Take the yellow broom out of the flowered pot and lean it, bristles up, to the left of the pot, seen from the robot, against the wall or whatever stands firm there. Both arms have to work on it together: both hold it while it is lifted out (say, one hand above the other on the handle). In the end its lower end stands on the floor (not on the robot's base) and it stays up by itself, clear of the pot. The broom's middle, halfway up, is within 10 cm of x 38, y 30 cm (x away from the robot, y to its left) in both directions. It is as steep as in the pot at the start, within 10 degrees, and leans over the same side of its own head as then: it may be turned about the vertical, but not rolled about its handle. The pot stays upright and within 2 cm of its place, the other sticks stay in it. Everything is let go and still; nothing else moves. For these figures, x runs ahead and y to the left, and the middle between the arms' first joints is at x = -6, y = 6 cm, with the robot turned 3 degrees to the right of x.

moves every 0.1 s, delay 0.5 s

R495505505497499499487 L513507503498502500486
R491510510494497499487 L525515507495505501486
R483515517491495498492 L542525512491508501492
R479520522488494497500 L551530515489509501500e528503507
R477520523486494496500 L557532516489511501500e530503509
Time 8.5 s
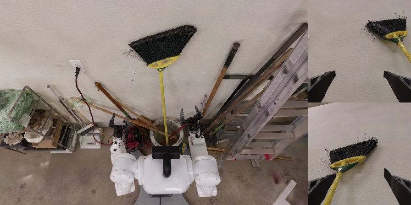C561 R557745378471423556595481523084e579788262 L438778382517435574598505482084e454790265

R478520523486493496500e500502508 L556530517489511500500
R476518523486492496500e501502511 L557529518487513501500
R477518525484493496500 L557528518486513502500
R475517525482492495500 L556527519485514503500
R474514525482491495500 L557526520484515502500
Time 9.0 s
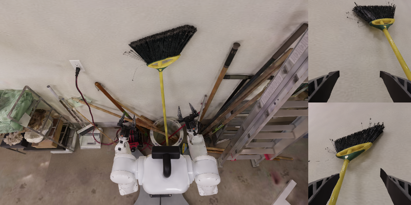C561 R549754387464436568593483533071e580788265 L459790387530448580594505467071e460791267

R474510525482490495500 L551521521483516503500
R474509525481490495500 L547517521483517503500
R476504523481490495500 L538510520484517504500
R478501521481490495500 L533507520484518504500
R485496515486493496500 L520501516489513503500
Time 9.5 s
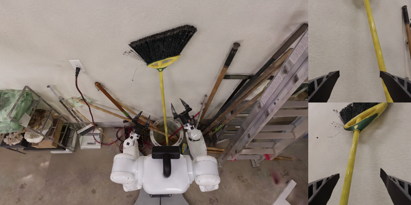C561 R537765401449463578585490551071e583788272 L489807396553472580583497444071e464791273

R490495511491495497500 L510497513493508503500
R495498505496497499500 L504499506496504502500
R499498502 L501498503
hold
hold
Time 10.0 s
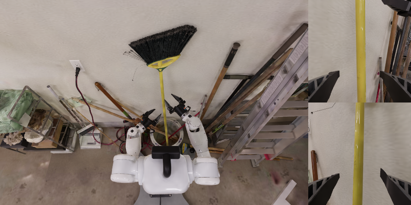C561 R526769412435495576576504565071e586786285 L509814404575498566564481426071e462792283

hold
R490501510 L512502508
R482501518 L521502515
R484499515 L519497514
R487498513 L515495513
R487499513 L515498512
R486498512 L516498511
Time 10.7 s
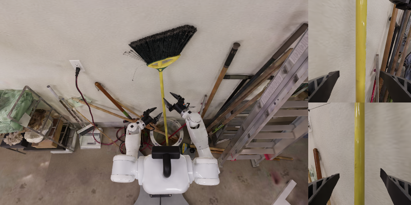C561 R524769414433498574574506567071e586785291 L511814406578502563562479424071e461791289

R489499510 L513497510
R492499508 L510497508
R494499506 L507497506502500499500
R495499505500500500484 L506498505501500499484
R495500505500500500484 L506499504500500500484
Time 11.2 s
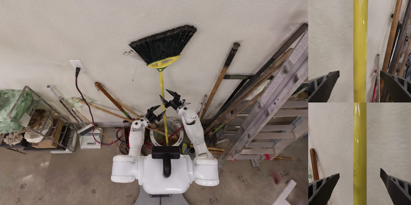C561 R517769421433498574574506567071e582785298 L519815412578502563562479424071e465790294

R495499505501500499491 L507498505500500500491
R495499505 L506499504
R495499505 L506498504
R496500504 L505498503
R497499502500501500460 L503498502501500499460
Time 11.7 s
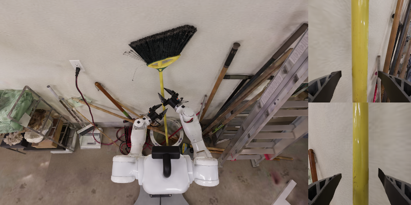C561 R514769424433498574574506567057e580784301 L523814415578501563562480424057e466790298

R498499501500501500460 L502499501501500499460
R498499499500500500460 L501499501500500499460
R500500500500500500477 L501498500500500500476
R500500500500500500477 L502498500500500500477
R500500500500500500477 L502498500501500500477
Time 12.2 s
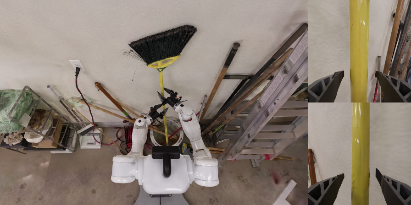C561 R513769426433498575574505567042e579784303 L524814416578501563562480424043e467789299

L502498500
L502498500
L502498500
L501498500
L501498500
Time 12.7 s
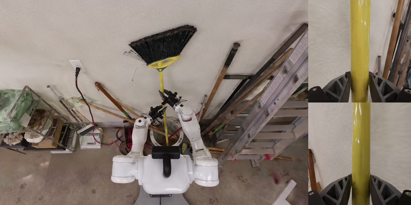C561 R513769426433498574574505567024e578784303 L524814417578502563562480424024e467789300

L501498500
L501498500
L501498500
L501498500
L501498500
L501498500
R499491498 L501490499
R500482496 L501481497
R500463493 L501462495
R500450491502499501490 L500449493502500499490
R499441490503499501490 L499441494503499499490
R499443492 L499442495
R500442494 L499442497
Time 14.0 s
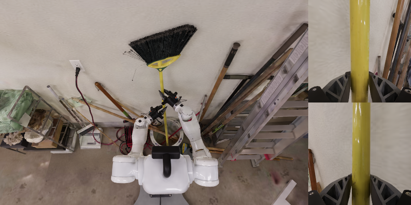C561 R513766426433499575575505566024e578784304 L525812416578502563562480424024e467790298

R499441496 L498440499
R499440497 L498440500
R499439498 L498439502503499499490
R500438499 L498438502503500499490
R500438499 L498438502
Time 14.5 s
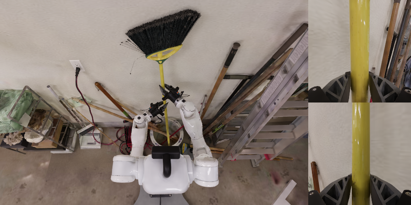C561 R513741422434498575575505566024e578780310 L525786413578502562561480424024e468790293

R500437499 L498437502
R499438499e500466531 L498438502
R499445499e504467527 L498444502
R499452498 L498451502
R500472498 L498471501
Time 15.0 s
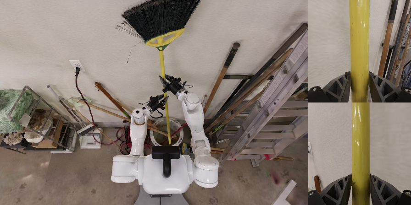C561 R513713422433499575575505567024e575771324 L525759412578501562561480424024e470789299

R500488498 L499487501
L499498501
hold
hold
hold
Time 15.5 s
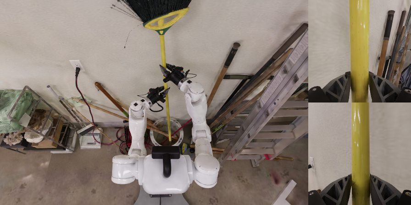C561 R513690422433497574574505567024e575759335 L525736413578500563561481423024e471786308

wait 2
R486502497 L485501496499499501490
R472503495 L472502492
R463504492499500499490 L464503490499499500490
R463505493e487496504 L464504489498500500490
R463504492498501499490 L464503489
R476503495 L476502493
R476504495498500499490e493495503 L476503493499500501490
R470505495e492493504 L470503491
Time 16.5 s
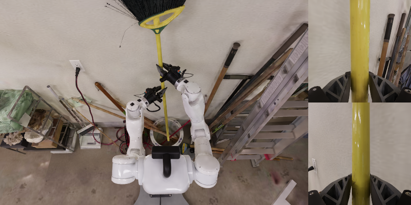C561 R504691420433497575574505567024e572757337 L516736411578501563561479424024e468786309

R462505492499500498490 L464503489499500500490
R475504495 L476503493e476500492
R476506495498500499490 L477505493499500501490e474500491
R470508494e492492504 L469507491498500501490
R463510493498500499490e492490505 L463508489
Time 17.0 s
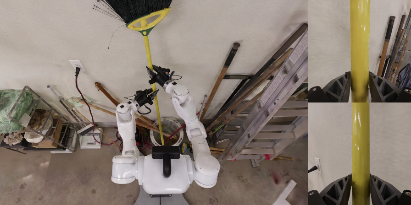C561 R489692418434500575575506566024e565755338 L501738407578502562561477424024e459787306

R476508496 L477506493
R478513496498500498490 L479511494499500501490
R475519496e495498501 L474517492e475498481
R469524494498501499490e495498501 L469522491498500500490e471497476
R481518496 L480516494
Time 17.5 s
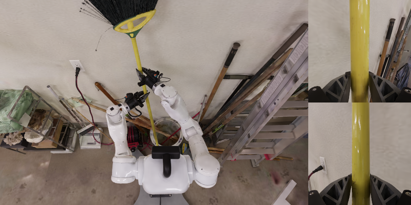C561 R474694415434502575575508565024e559753339 L487739402579502562560474424024e448787301

R485522497 L485521496
R485529497499500499490 L484528496
R483538497e503509496 L482536495498500500490
R489525499e505503499 L488524496e487497484
R495526499 L493525498e489497485
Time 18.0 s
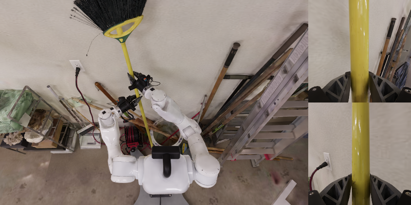C561 R463701413435504576576508565024e557752340 L476746399579504561559472425024e439787294

R497533499 L495532498
R497542500 L496541498
R499528500 L497527498
R500528500 L499526498
R500533501 L498532499
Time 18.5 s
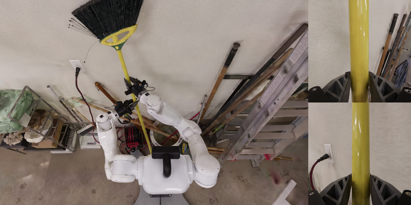C561 R457713412435505576576508565024e558756338 L470757398579503561559472425024e436787287

R501542501 L500540499
R502528501 L500526499
R502527501 L500526499
R500532501 L498531499
R501542501 L499540498
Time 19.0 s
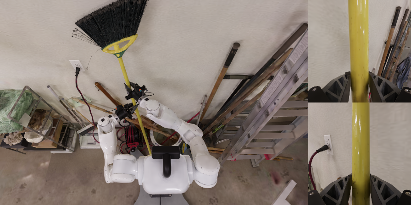C561 R456728411435505576576508565024e561761335 L469773398579504561560472425024e436787282

R502528501 L500526498
R502527501 L500526499
R501532501 L499531500
R502541502 L500539499
R502526502 L500525499
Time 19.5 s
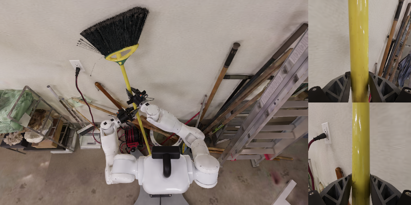C561 R456744411435505575576509565024e565766331 L469788398579504561560472425024e437787281

R502526502 L500524499
R501529502e499510490 L499528500
R502534502e498510489 L500532499
R502527502 L500525499
R502513502 L500512500
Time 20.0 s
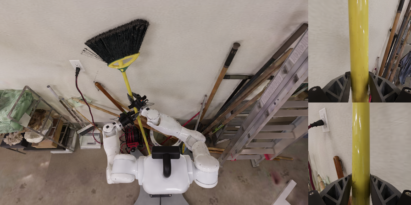C561 R456758411435506575576509565024e566770327 L469803397579504561560471425024e439788282

R502511502 L500510500
R501512501 L499511501
R501514501 L499513500
R501511501 L499510500
R501509501 L499508500e495498503
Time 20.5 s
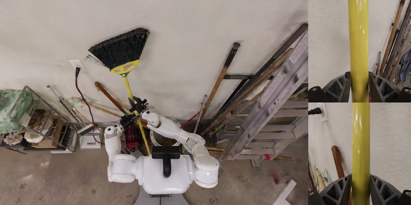C561 R456770412435506575576509565024e566773323 L469814397579504561560471425024e440788284

R501507501 L499507500e494498502
R500506501 L497506500
R500506501 L497505500
R500506500 L497506499
R500505500 L498505499
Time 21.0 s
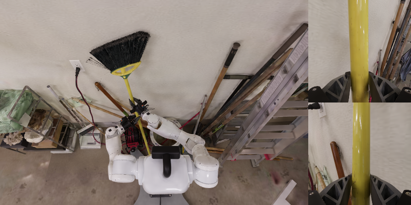C561 R456775412435506576576508565024e566774322 L470820397579504561560471425024e440788286

R500503501 L498502500
hold
hold
hold
hold
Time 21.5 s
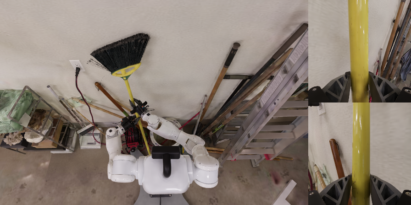C561 R456778412435506576576509565024e566775322 L470822397579504561560471425024e439788287

hold
hold
hold
R502502502498500499490 L499502501
R502505503 L500504502499501500490
R502504503 L500504503
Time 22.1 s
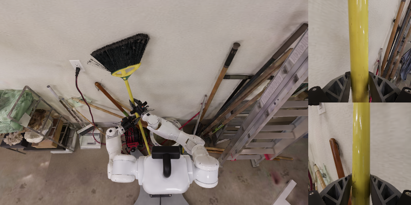C561 R456778412435506576576508565024e566775322 L469822397579504561560471425024e439788288

R502504503499500500490 L500504504
R501505503 L500505504
R501505503 L500504503
R501505503499501500490 L500504503499500500490
R502506504 L501505503
R502506504 L501505503
R502506503 L501505501e495497505
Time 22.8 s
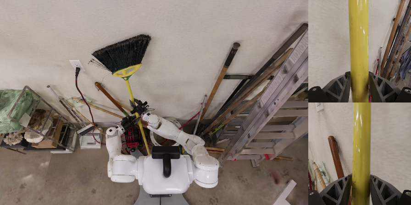C561 R456780413435508575576508565024e565775322 L469825398580505560559471424024e439787290

R502507502 L501506500e495497505
R500500500 L500500500
R500500500500500500490 L500500500500500500490
hold
hold
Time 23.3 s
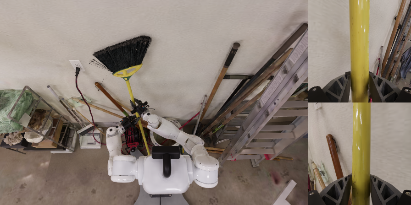C561 R457782414435508576576509564024e565775322 L469826400580505560559471425024e439787292

hold
R500501500500500500522 L500500500500500500522
R500501500500500500522 L500500500500500500522
R500500500500500500518 L501501499499500500518
R499498499 L502505497
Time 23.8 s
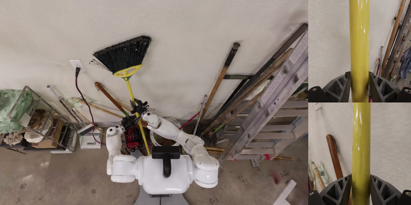C561 R457782414435507576576509564024e565775322 L469826400580505560559471424024e438786293

R499498498 L502506497
R499498498 L501507497
R498498499 L501507497
R505498491500500501526 L494506491498500500526
R512497484500500501526 L486505484499500500526
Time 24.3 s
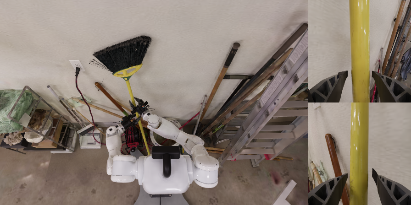C561 R457783415436508576577509564044e565775322 L469825401580503560559472424044e438786293

R520498474500499500515 L475506475498501500515
R525497468 L469506470
R526497466 L467506470
R525497466 L469507470
R518498475 L478507477e482492485
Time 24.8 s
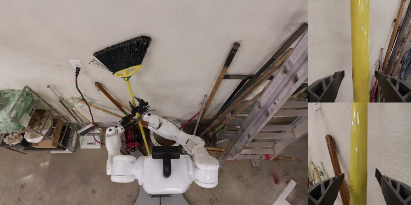C561 R460782412436507576577509564068e569776320 L466824399579502561559472424068e436786291

R512499483 L485508483e484492489
R505498491 L492509489497500502500
R501499496 L497508493
R498499498 L501506496
R499499499 L501506496
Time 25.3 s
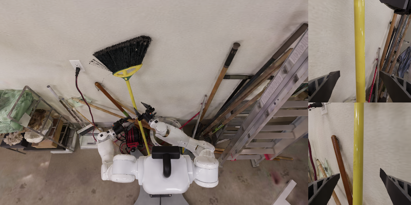C561 R472781397435507576576508564070e582778312 L451823388580502561558472424069e430784285

R499499499 L501506497
R499499499 L501506497
R499499499 L501506497
L501506497
L501506497
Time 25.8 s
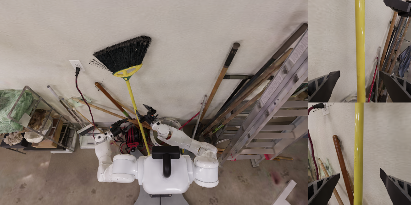C561 R473781395435507576576508564070e585778310 L449824386579503561559472424069e427782283

L502505497
L501503498
L501502499
hold
hold
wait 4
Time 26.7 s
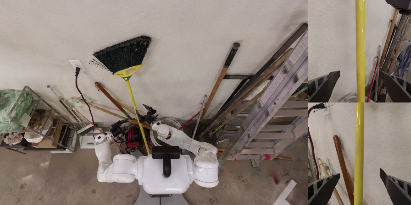C561 R473780395435507576576509564070e585778310 L449825385579504561559471425069e427782283

hold
hold
hold
hold
hold
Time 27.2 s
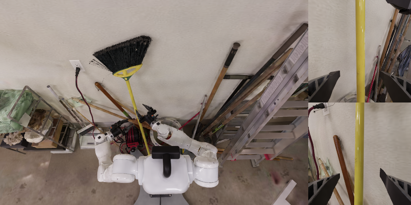C561 R473780395435507576576509564070e585778310 L449825385579505561559471425069e427782283

hold
hold
hold
hold
hold
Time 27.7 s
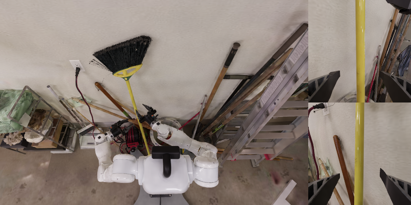C561 R473780395435507576576509564070e585778310 L449825385579505561559471425069e427782283

done
